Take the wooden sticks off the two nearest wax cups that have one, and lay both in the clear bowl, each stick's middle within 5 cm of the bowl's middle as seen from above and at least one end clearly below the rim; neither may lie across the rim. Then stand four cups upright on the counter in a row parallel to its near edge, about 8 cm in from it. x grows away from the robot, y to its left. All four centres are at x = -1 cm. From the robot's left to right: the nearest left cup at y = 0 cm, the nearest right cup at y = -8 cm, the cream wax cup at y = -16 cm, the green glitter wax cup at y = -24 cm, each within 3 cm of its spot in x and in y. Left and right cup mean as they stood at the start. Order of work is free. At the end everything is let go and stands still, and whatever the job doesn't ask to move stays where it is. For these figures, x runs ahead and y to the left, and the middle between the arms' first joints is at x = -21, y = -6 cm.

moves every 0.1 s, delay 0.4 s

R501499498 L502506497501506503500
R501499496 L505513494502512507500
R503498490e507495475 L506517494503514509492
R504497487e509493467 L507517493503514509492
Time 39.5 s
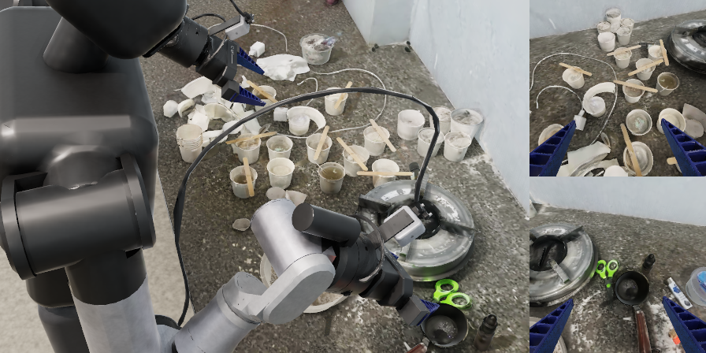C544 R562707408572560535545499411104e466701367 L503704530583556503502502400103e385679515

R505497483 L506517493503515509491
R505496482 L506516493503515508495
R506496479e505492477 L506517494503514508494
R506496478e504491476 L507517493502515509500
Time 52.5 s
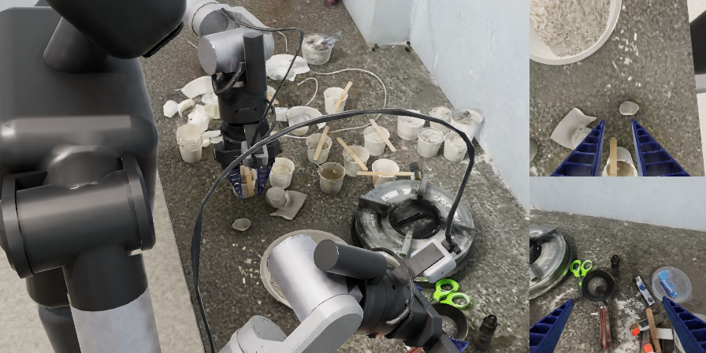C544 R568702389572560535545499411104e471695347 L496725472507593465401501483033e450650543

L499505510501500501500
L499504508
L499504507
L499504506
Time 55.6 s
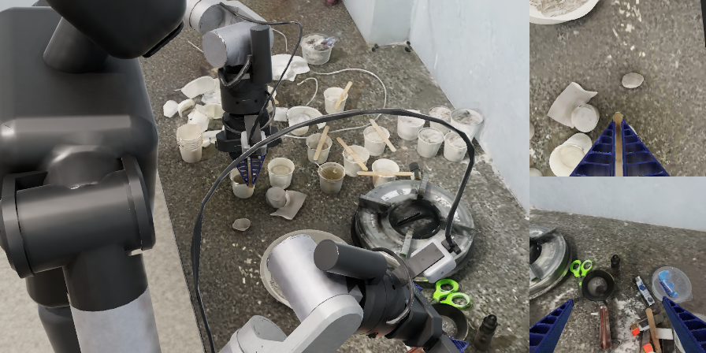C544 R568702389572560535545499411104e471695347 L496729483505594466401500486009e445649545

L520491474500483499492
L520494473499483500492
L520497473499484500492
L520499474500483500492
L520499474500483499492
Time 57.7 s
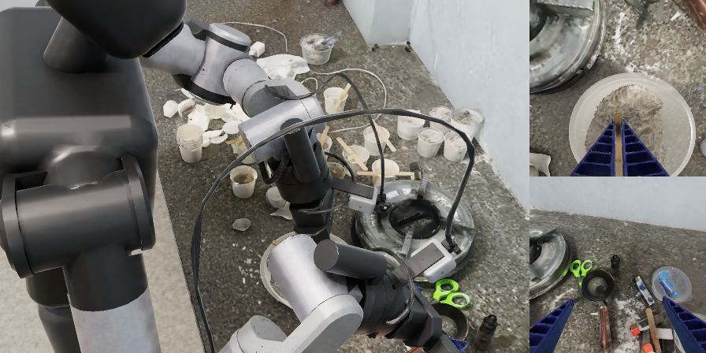C544 R568702389572560535545499411104e471695347 L532727437533594494482500402009e483667498

L500510499500499500492
L499509499e502496501
L499507499500499500492e503494501
L502505501
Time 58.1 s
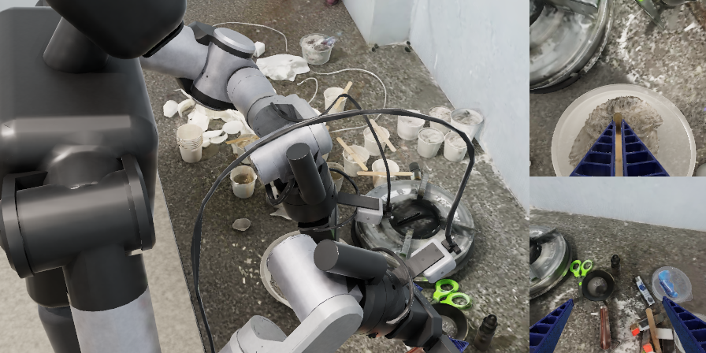C544 R568702389572560535545499411104e471695347 L534732435534594498491501400009e484667494

L502505500
L501505499500499500492
L499505499
L499504499
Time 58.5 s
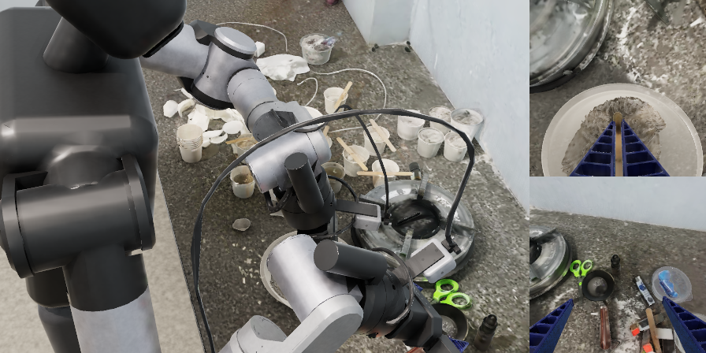C544 R568702389572560535545499411104e471695347 L534735434534594498492500400009e485666494

L499502499499500500516
L500501499499500500516e502496501
L500501499500500500512e502496501
hold
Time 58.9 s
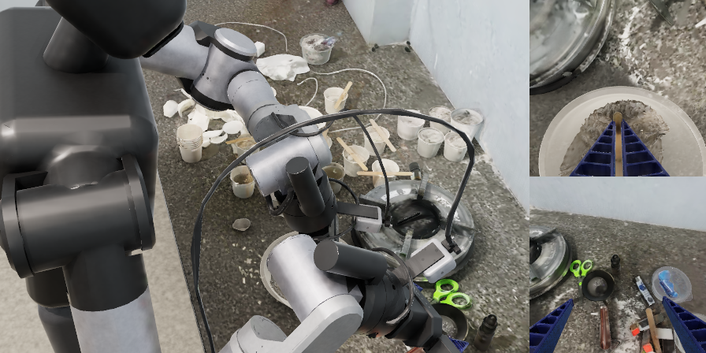C544 R568702389572560535545499411104e471695347 L534737435534594498493501400009e484666493

hold
hold
hold
hold
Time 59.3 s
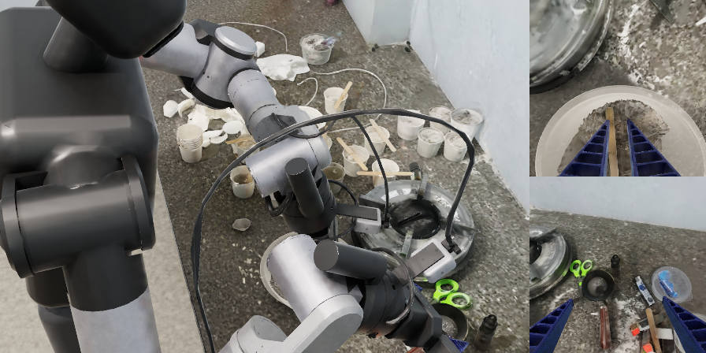C544 R568702389572560535545499411104e471695347 L534738434534594498493500400023e485666494

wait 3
L500488501
L500476501500499500500
L499470508499497500500
L496472516499496501500
L493481525500496501500
L491488529499497501500
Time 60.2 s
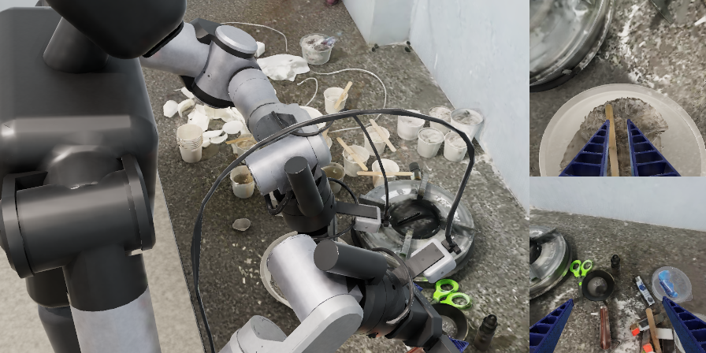C544 R568702389572560535545499411104e471695347 L534735434533594498493501400023e485665494

L488496533499497502500e491491532
L489500534500496502500e490491532
L489500534500497501500
L488500533499497501500
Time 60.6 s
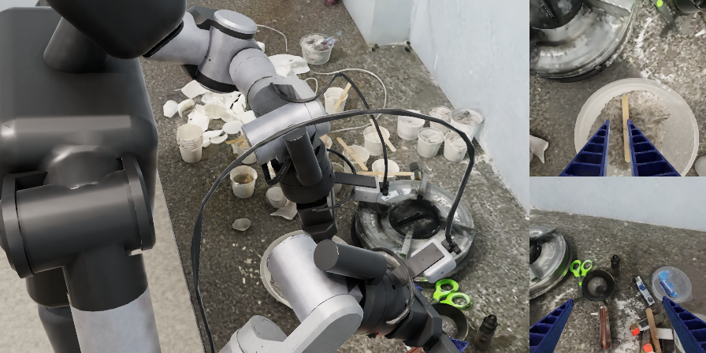C544 R568702389572560535545499411104e471695347 L531725444532595500499500400023e485660502

L488501533499496502500
L488501532500497502500
L489501533500497501500
L488500533499496501500
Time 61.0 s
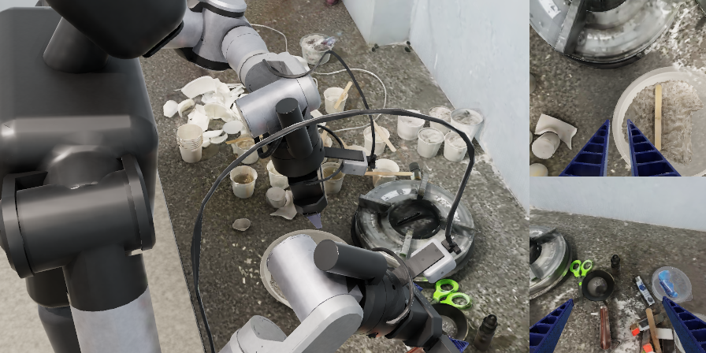C544 R568702389572560535545499411104e471695347 L528724456531595501504500400023e481658513

L488500533499496502500
L489501533499497502500
L489501533500497502500
L488501533500496502500
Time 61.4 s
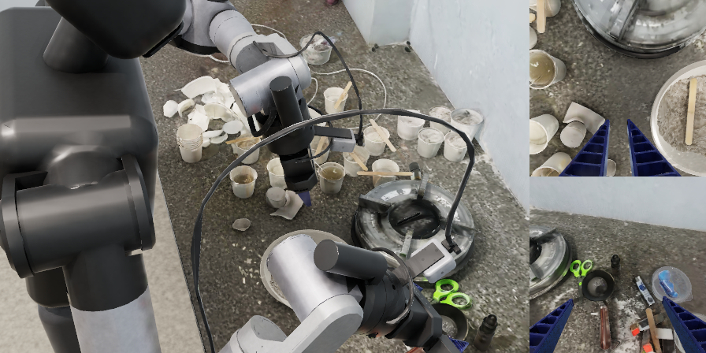C544 R568702389572560535545499411104e471695347 L523725470529596503509500400023e473657524

L488500532499496501500
L488500533499496501500
L488500534500497501500
L489501534500497502500
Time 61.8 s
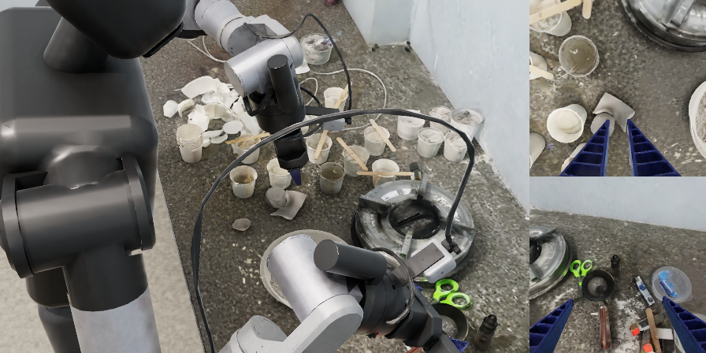C544 R568702389572560535545499411104e471695347 L519725484526596504514500401023e465654533

L488501533500496502500
L489500534500495501500
L488501534499496501500
L488501534499496502500
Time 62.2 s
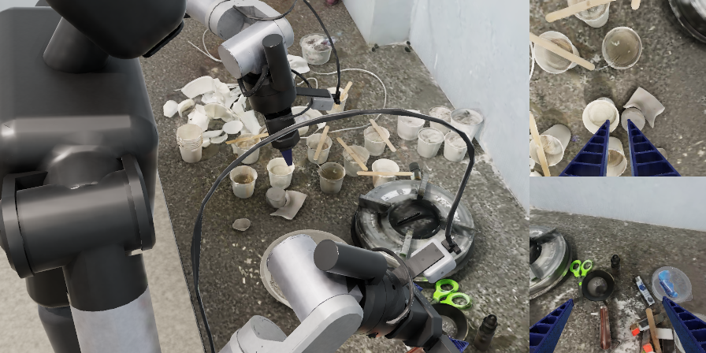C544 R568702389572560535545499411104e471695347 L514725499524597504519500402023e454649541

L493501521
L495501517500498501505
L493502519500498501500
L492502523e485498504
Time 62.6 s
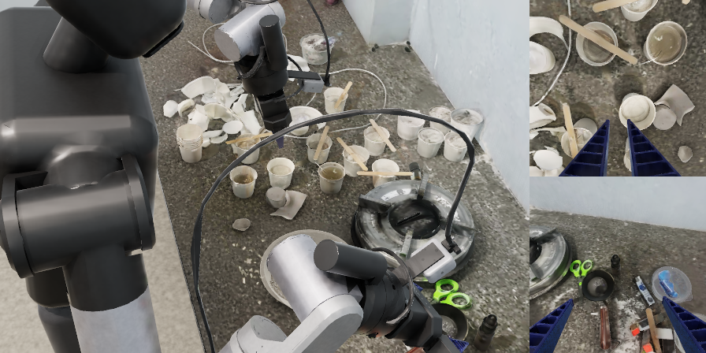C544 R568702389572560535545499411104e471695347 L510725511523597505524499403023e446645545

L495502512e490501502
L496503510500498500500
L496504510
L496505511500499501500
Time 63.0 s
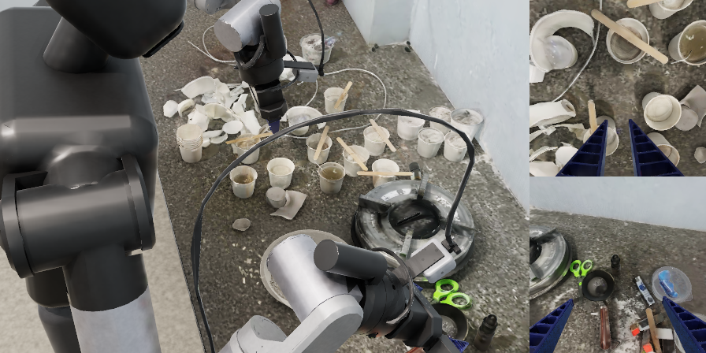C544 R568702389572560535545499411104e471695347 L508725519521598506527500404027e441642547

L497504508
L497503507500498501500
L497502506
L497502505
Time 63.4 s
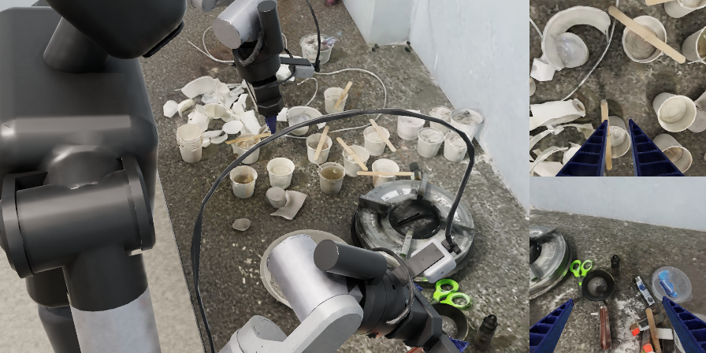C544 R568702389572560535545499411104e471695347 L507726523521598506529500404027e438642548

L497503505
L497503506
L497502505
L498501502
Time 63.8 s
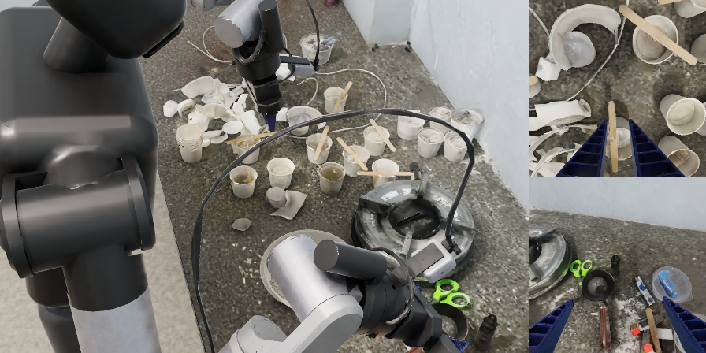C544 R568702389572560535545499411104e471695347 L506727526520598507530500405027e437642548

hold
hold
hold
L500508500499499500500
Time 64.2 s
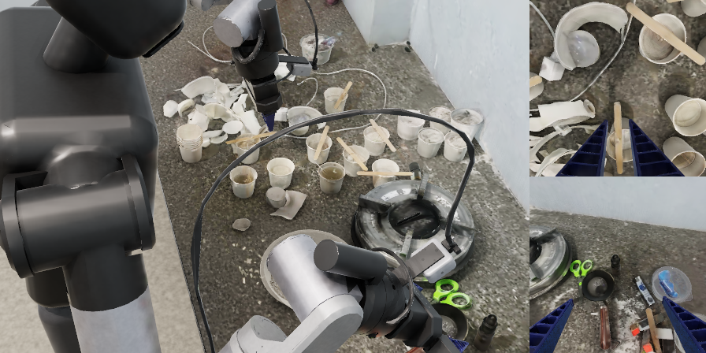C544 R568702389572560535545499411104e471695347 L506728528520598507530500405027e437642548

L500516500
L499517500
L499514500
L500508500500499500472
L499503499500499500472
L500501499500500500486
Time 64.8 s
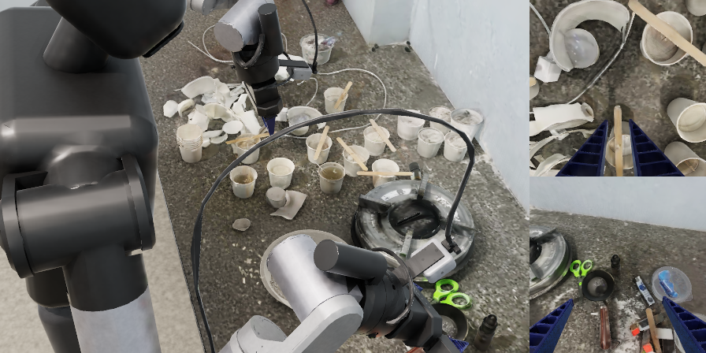C544 R568702389572560535545499411104e471695347 L506732528520598506531500405027e437643548

L499501499500501500492
L499501500500500500492
L499500500500500500492
L499488500
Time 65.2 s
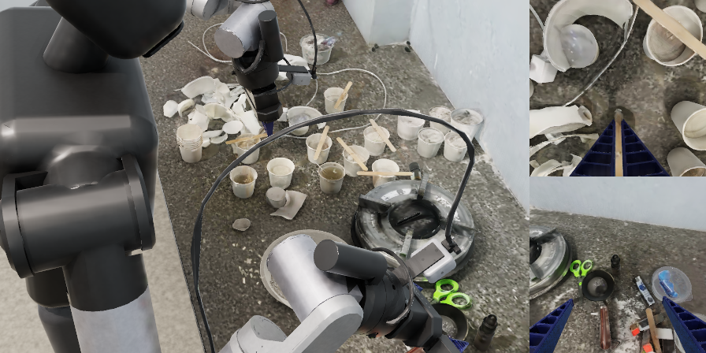C544 R568702389572560535545499411104e471695347 L506734528520598506532500405008e437645548

L499477500
L503481501
L503493500
hold
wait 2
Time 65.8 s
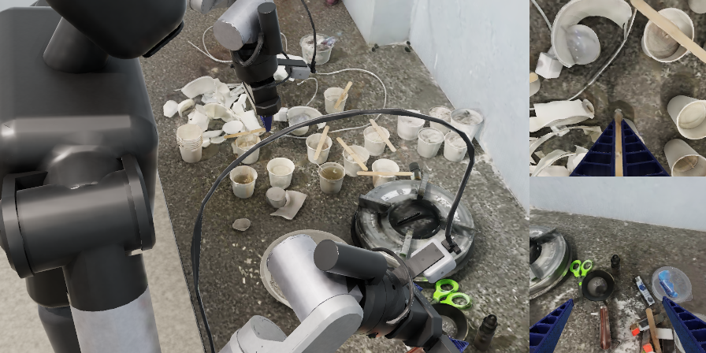C544 R568702389572560535545499411104e471695347 L506729528520598506532500405008e437642548

L503495489
L506490479
L510490470
L511492469
L511496467
L511497467
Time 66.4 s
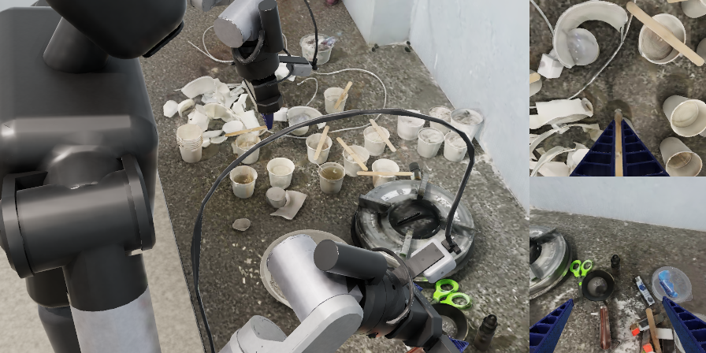C544 R568702389572560535545499411104e471695347 L506727525519598507532500405008e438642548

L511499466500502500492
L511499467
L510500467
L511500468e523516483
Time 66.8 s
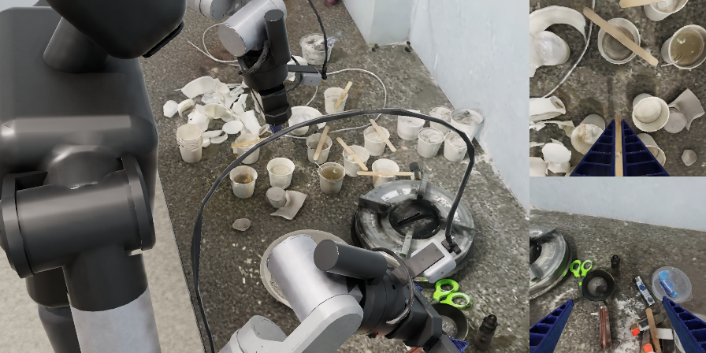C544 R568702389572560535545499411104e471695347 L510725513520598507532500405008e446646545

L511500468e524514482
L511499468
L511499469
L511500468
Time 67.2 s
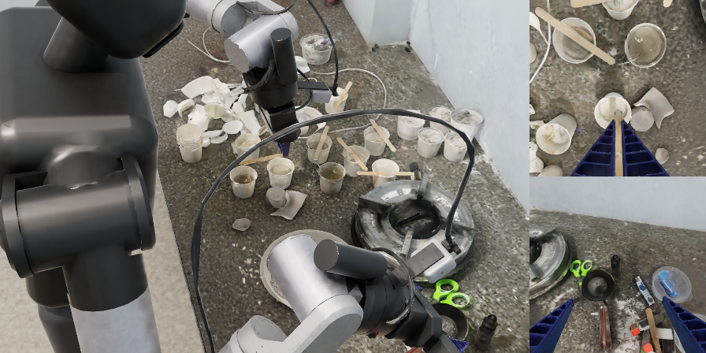C544 R568702389572560535545499411104e471695347 L514725499519598506531500405008e456652539

L511500468
L511500468500501500492
L511499468e524494478
L511499468e523491478
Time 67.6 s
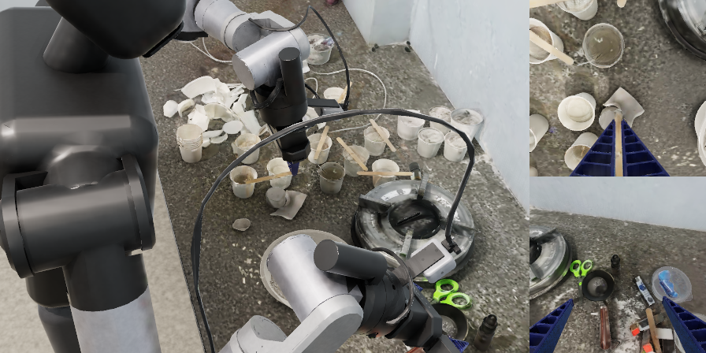C544 R568702389572560535545499411104e471695347 L519725484520598506531500405008e467656530

L511499469
L510500468
L510500468
L511500469500501500492
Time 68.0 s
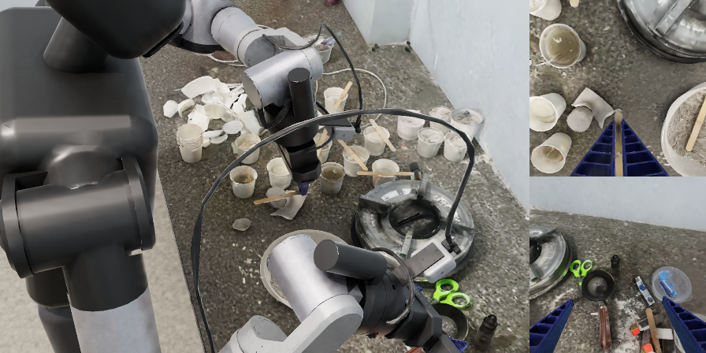C544 R568702389572560535545499411104e471695347 L522725472520598506530500405008e475657522

L511500469e517491473
L511500469e516489472
L511501469
L510503469
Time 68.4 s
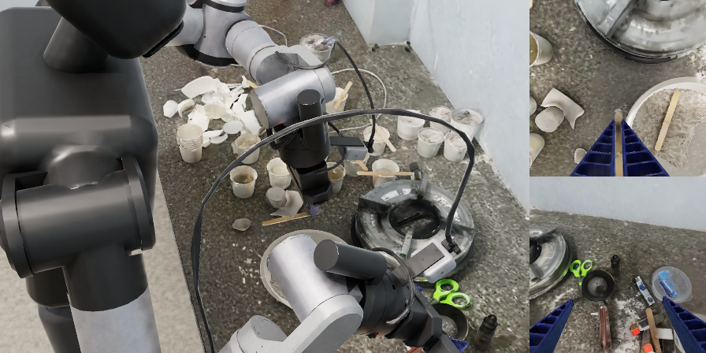C544 R568702389572560535545499411104e471695347 L526725459519598506529500404009e483656511

L507502482
L506507487
L506512486e504498485
L504513484e504497483
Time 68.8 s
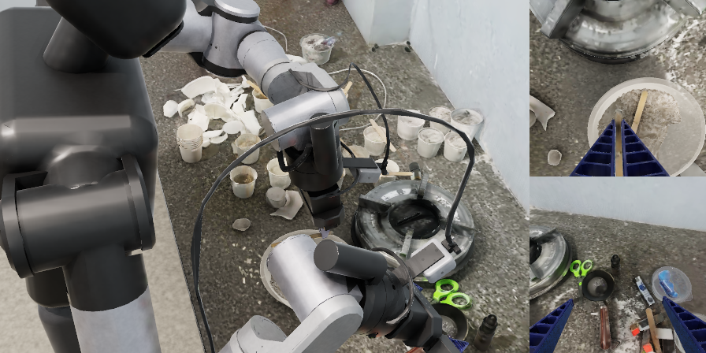C544 R568702389572560535545499411104e471695347 L531725444519598505529500404009e488654498

L503506494
L501508498
L501510499
L499511499
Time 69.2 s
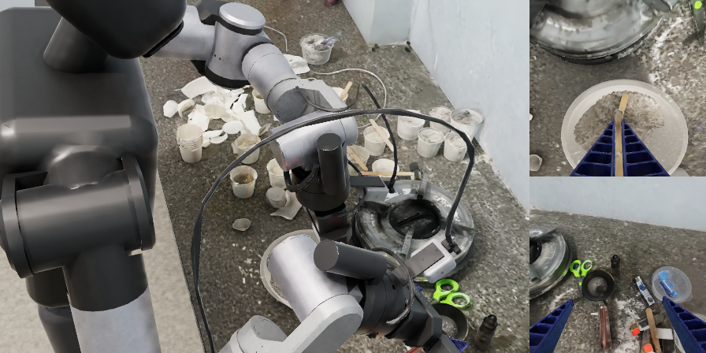C544 R568702389572560535545499411104e471695347 L533729438520598505529500404009e490654492

L499510499
L499508499
L500507500
L500506500
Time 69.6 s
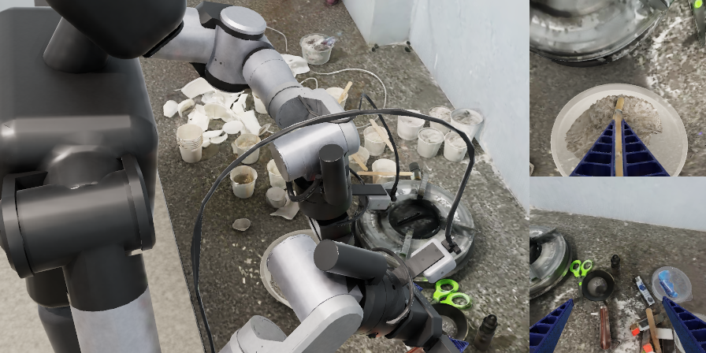C544 R568702389572560535545499411104e471695347 L533732438520598506529500404009e490655490

L499507499
L499507499
L499505499e501496499
L500502500500501500516e502495500
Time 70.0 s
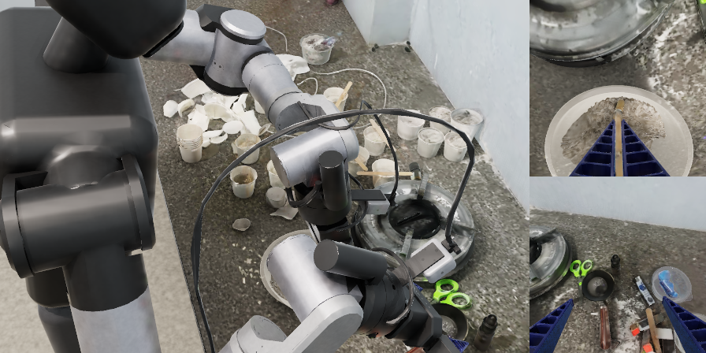C544 R568702389572560535545499411104e471695347 L533734438520598506529500404009e490656489

L502500501501501499516
L501500501500500499512
hold
hold
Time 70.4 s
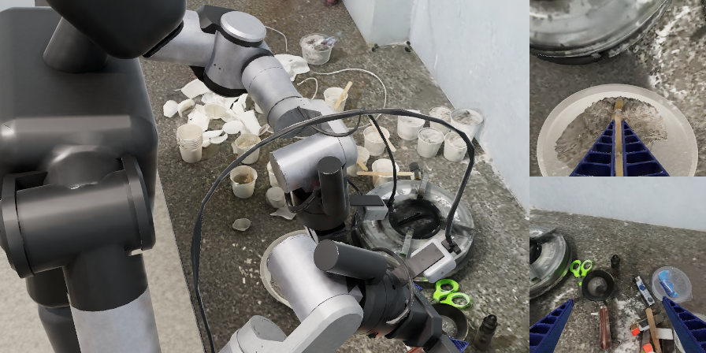C544 R568702389572560535545499411104e471695347 L533736437519598505528500404011e490656489

hold
hold
hold
hold
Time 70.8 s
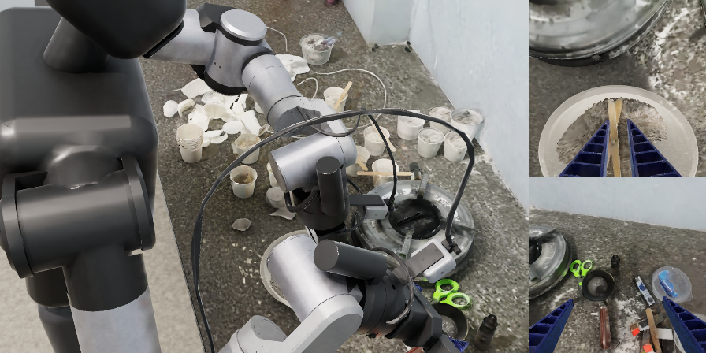C544 R568702389572560535545499411104e471695347 L533736437520598506528500404023e490655489

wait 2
L500488501500501501500
L500476501
L498471509500503500500
L492474517500506500500
L488483526500506500506
L485490528500506501506
L483498531500506502508
